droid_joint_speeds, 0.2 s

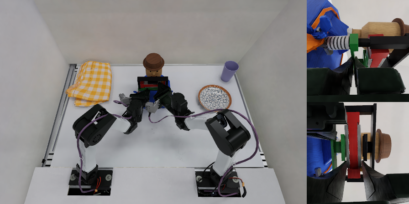R joints 36 102 46 51 -5 -88, 426 -25 179, 75 65 -8, 10 2 100, 31. L joints -39 114 45 64 -34 -93, 437 38 133, 99 -8 -8, 7 -1 100, 5. Camera -139 -17 935, 53 2 -85, 1 -100 -2

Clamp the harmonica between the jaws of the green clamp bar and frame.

[0.00, 0.02, -0.01, 0.02, 0.00, 0.00, 1.00, -0.01, -0.02, 0.04, -0.03, -0.04, -0.01, 1.00]
